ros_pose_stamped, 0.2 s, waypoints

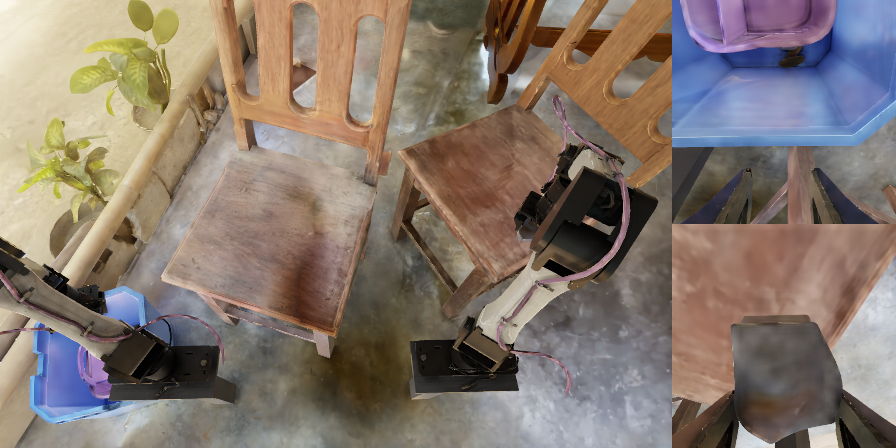R 263 -495 568, -6 1 -100, -61 -79 2, 49. L 137 537 395, 0 -1 -100, 97 24 0, 29. Camera -134 -44 1367, 47 -1 -88, -2 -100 0
right_pose: {position: {x: 0.2626, y: -0.4948, z: 0.5680}, orientation: {x: 0.946, y: -0.323, z: -0.029, w: 0.002}}
right_gripper: {position: 0.0490}
left_pose: {position: {x: 0.1372, y: 0.5370, z: 0.3948}, orientation: {x: 0.615, y: 0.788, z: -0.003, w: 0.002}}
left_gripper: {position: 0.0294}

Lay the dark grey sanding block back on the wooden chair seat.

right_pose: {position: {x: 0.2798, y: -0.4959, z: 0.5559}, orientation: {x: 0.946, y: -0.325, z: -0.012, w: -0.001}}
right_gripper: {position: 0.0443}
left_pose: {position: {x: 0.1380, y: 0.5377, z: 0.3948}, orientation: {x: 0.615, y: 0.788, z: 0.000, w: 0.002}}
left_gripper: {position: 0.0301}
